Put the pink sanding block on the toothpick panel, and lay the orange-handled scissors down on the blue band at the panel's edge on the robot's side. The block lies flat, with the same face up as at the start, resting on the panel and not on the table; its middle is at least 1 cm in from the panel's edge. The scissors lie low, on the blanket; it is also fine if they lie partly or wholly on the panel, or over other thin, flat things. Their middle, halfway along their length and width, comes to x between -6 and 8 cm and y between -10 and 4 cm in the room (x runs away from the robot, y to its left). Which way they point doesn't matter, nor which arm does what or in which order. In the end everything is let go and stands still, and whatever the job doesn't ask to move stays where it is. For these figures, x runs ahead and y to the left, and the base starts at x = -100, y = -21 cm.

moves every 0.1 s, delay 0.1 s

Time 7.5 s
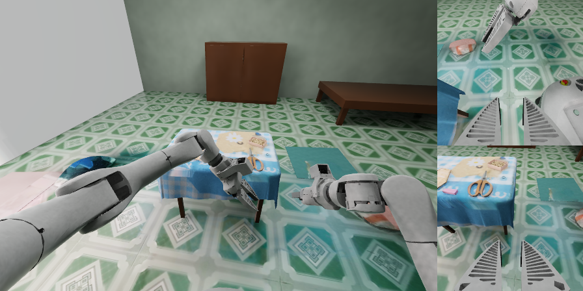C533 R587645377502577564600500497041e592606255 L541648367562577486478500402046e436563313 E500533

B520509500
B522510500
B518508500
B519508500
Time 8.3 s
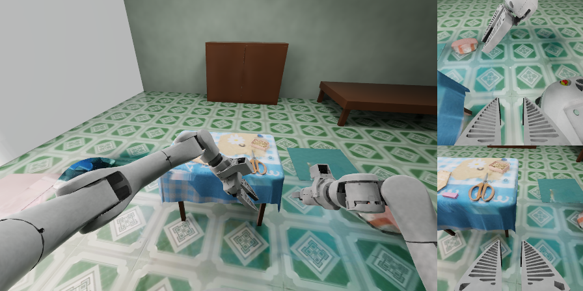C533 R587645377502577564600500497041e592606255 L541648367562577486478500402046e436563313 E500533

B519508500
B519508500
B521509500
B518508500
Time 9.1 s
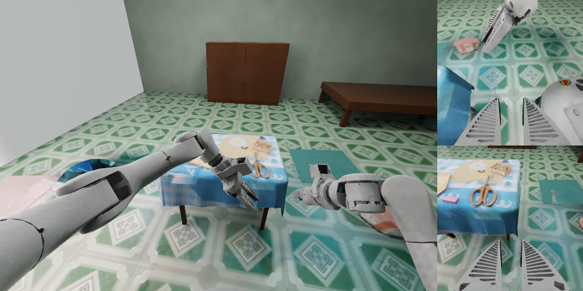C533 R587645377502577564600500497041e592606255 L541648367562577486478500402046e436563313 E500533

B519508500
B519508500
B519508500
B521509500
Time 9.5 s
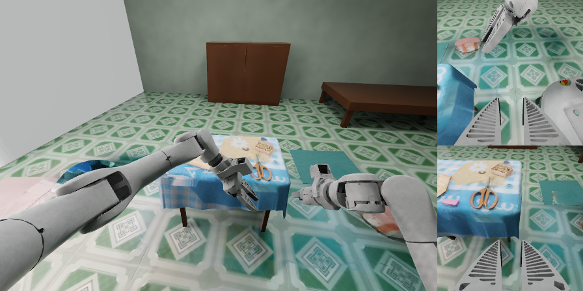C533 R587645377502577564600500497041e592606256 L541648367562577486478500402046e436563313 E500533

B523510500
B519508500
B519508500
B519508500
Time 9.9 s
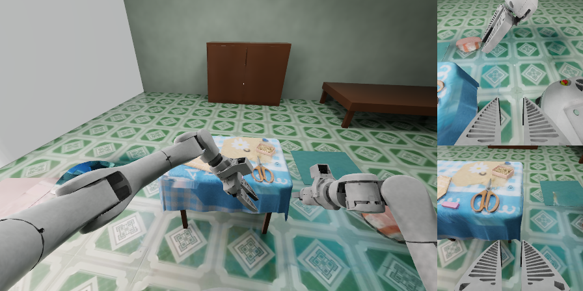C533 R587645377502577564600500497041e592606255 L541648367562577486478500402046e436563313 E500533

B521509500
B519508500
B520508500
B520509500
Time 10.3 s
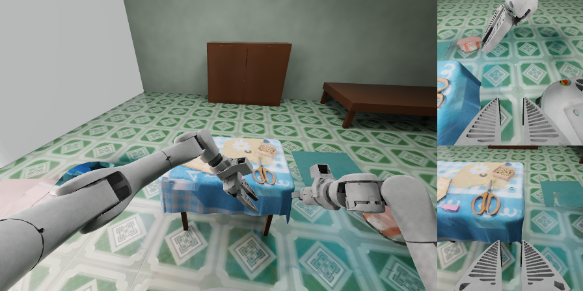C533 R587645377502577564600500497041e592606255 L541648367562577486478500402046e436563313 E500533

B521509500
B522510500
B518508500
B519508500
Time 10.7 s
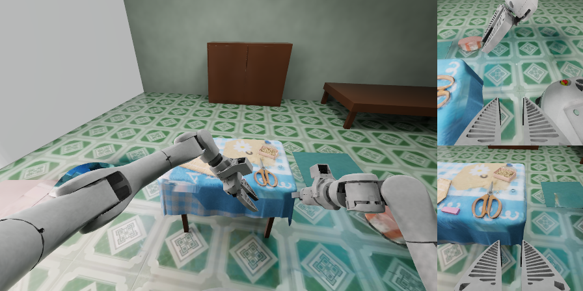C533 R587645377502577564600500497041e592606255 L541648367562577486478500402046e436563313 E500533

B519508500
B521509500
B523510500
B519508500
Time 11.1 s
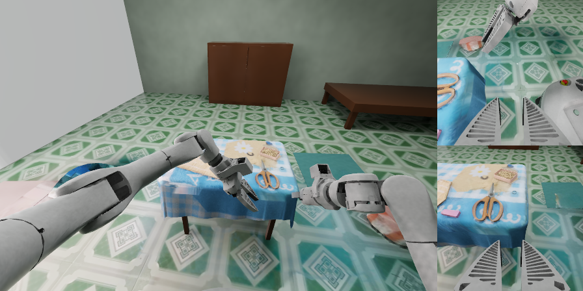C533 R587645377502577564600500497041e592606255 L541648367562577486478500402046e436563313 E500533

B519508500
B519508500
B521509500
B523510500
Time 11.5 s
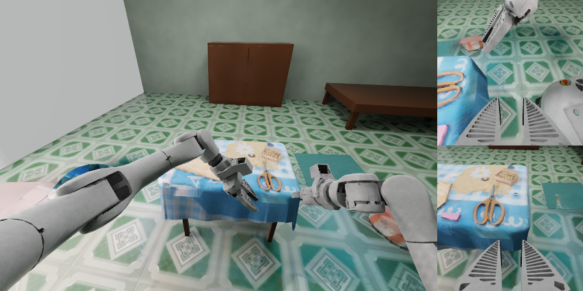C533 R587645377502577564600500497041e592606255 L541648367562577486478500402046e436563313 E500533

B519508500
B519508500
B519508500
B521509500
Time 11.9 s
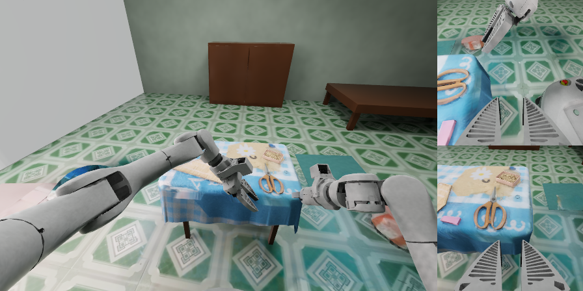C533 R587645377502577564600500497041e592606255 L541648367562577486478500402046e436563313 E500533

B519508500
B520509500
B520509500
B521509500
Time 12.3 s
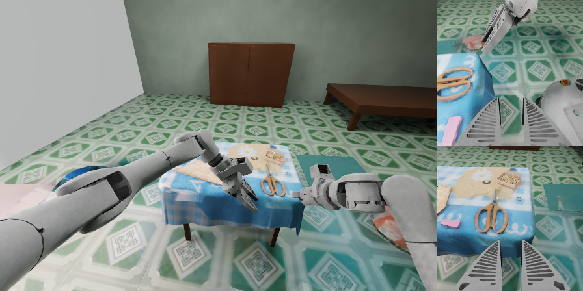C533 R587645377502577564600500497041e592606255 L541648367562577486478500402046e436563313 E500533

B523510500
B519508500
B519508500
B519508500
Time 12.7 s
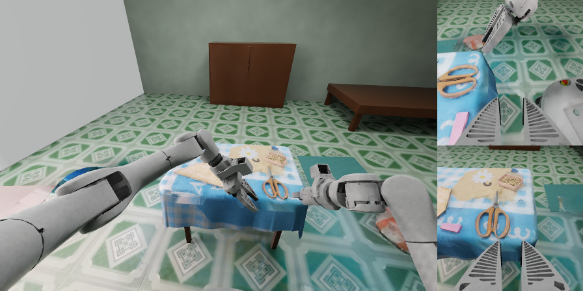C533 R587645377502577564600500497041e592606255 L541648367562577486478500402046e436563313 E500533

B520509500
B523510500
B519508500
B519508500
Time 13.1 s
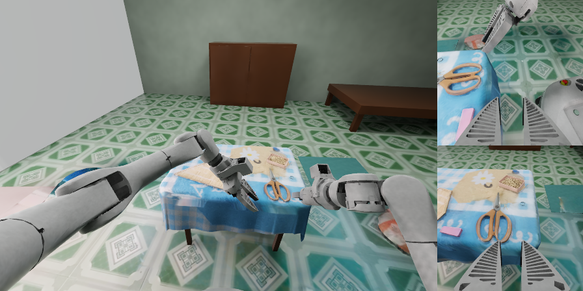C533 R587645377502577564600500497041e592606255 L541648367562577486478500402046e436563313 E500533

B519508500
B520509500
B522510500
B519508500
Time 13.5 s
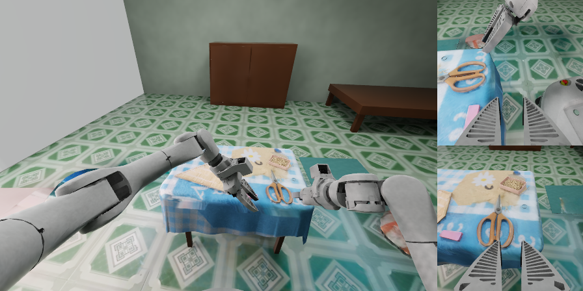C533 R587645377502577564600500497041e592606255 L541648367562577486478500402046e436563313 E500533

B519508500
B519508500
B521509500
B522510500
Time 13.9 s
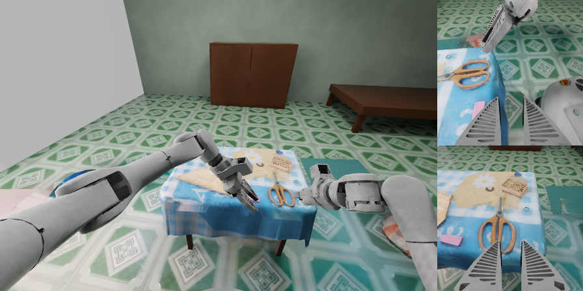C533 R587645377502577564600500497041e592606255 L541648367562577486478500402046e436563313 E500533

B519508500
B519508500
B519508500
B520509500
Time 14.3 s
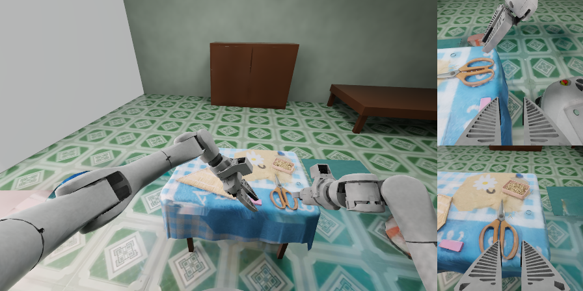C533 R587645377502577564600500497041e592606255 L541648367562577486478500402046e436563313 E500533

B522510500
B518508500
B519508500
B519508500
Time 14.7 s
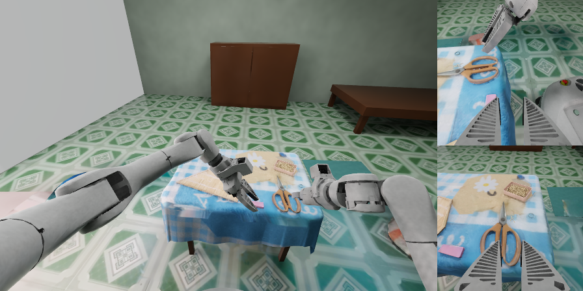C533 R587645377502577564600500497041e592606255 L541648367562577486478500402046e436563313 E500533

B521509500
B523510500
B519508500
B519508500
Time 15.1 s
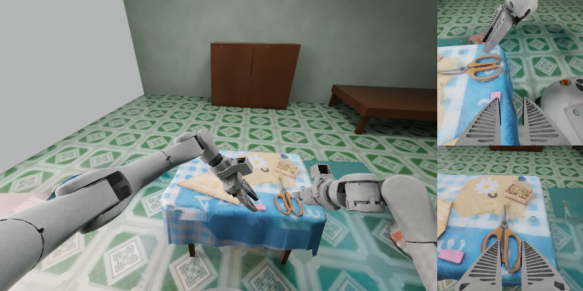C533 R587645377502577564600500497041e592606255 L541648367562577486478500402046e436563313 E500533

B519508500
B521509500
B519508500
B520509500
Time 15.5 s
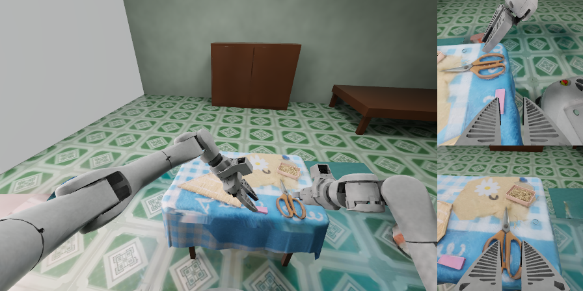C533 R587645377502577564600500497041e592606255 L541648367562577486478500402046e436563313 E500533

B520509500
B521509500
B522510500
B519508500
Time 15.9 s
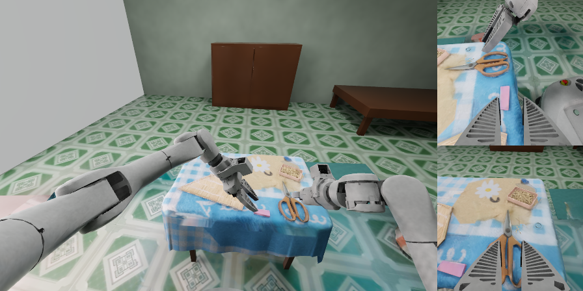C533 R587645377502577564600500497041e592606255 L541648367562577486478500402046e436563313 E500533

B519508500
B519508500
B516507500
B513506500
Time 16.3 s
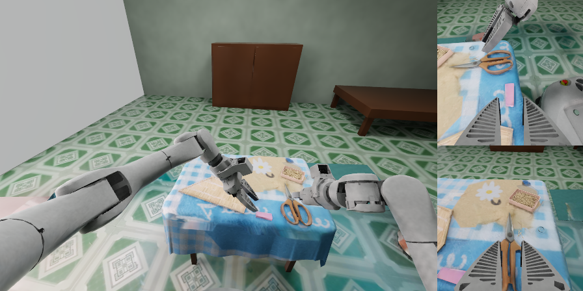C533 R587645377502577564600500497041e592606255 L541648367562577486478500402046e436563313 E500533

B509505500
B507503500
B505503500
B505502500
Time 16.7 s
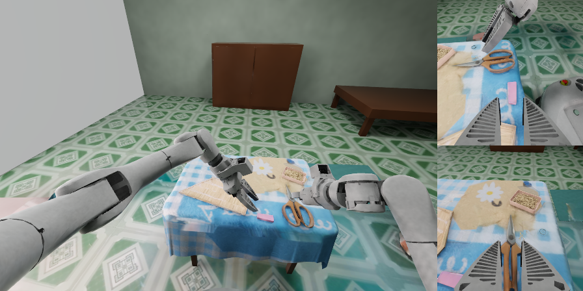C533 R587645377502577564600500497041e592606255 L541648367562577486478500402046e436564313 E500533

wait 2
L505504498
L509508497
L511511496
L510510496500499499500
L509510496e504494504
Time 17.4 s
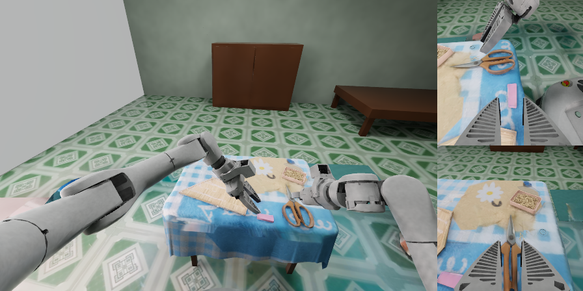C533 R587645377502577564600500497041e592606255 L544651366563577486479500402046e438564313 E500533

L509510497e505491505
L505505504
L507503502
L508505498
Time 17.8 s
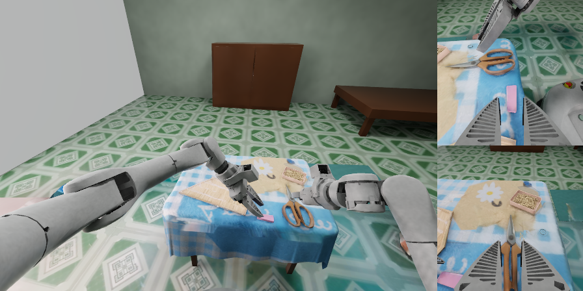C533 R587645377502577564600500497041e592606255 L547654364563576486479500402046e440563314 E500533

L506505499
L505506498
L505506498e505495503
L504506498e505494503
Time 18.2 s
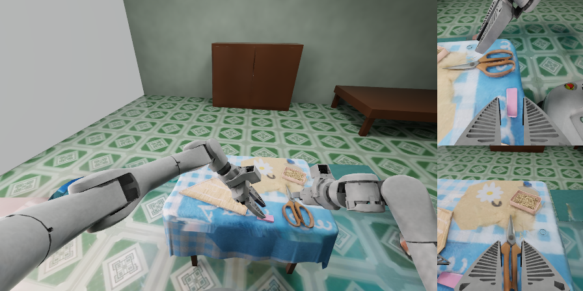C533 R587645377502577564600500497041e592606255 L550656363563576485478499402046e442563314 E500533

L503502504
L503503503
L504504500
L504503500
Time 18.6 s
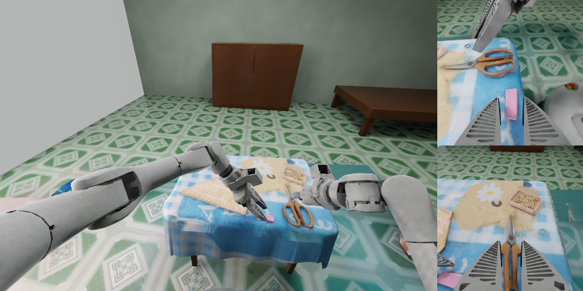C533 R587645377502577564600500497041e592606255 L550657364563576486479500402046e443562315 E500533

L503504499
L503504499
L502504499
L502504499
